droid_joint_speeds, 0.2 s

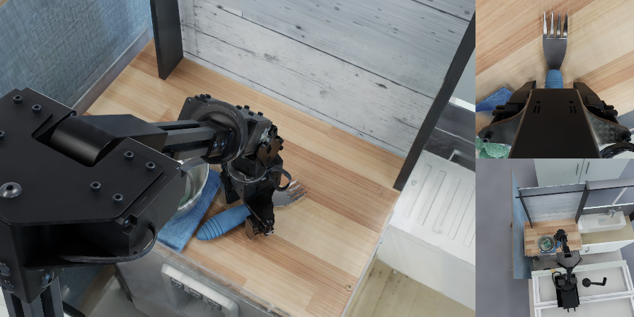R joints -2 14 33 2 41 27, 282 -6 15, -1 0 -100, -54 -84 0, 41. Camera 14 -139 606, 47 25 -85, 47 -88 0

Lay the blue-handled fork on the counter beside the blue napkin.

[-0.05, -0.51, -0.14, -0.03, 0.65, -0.03, 0.20]
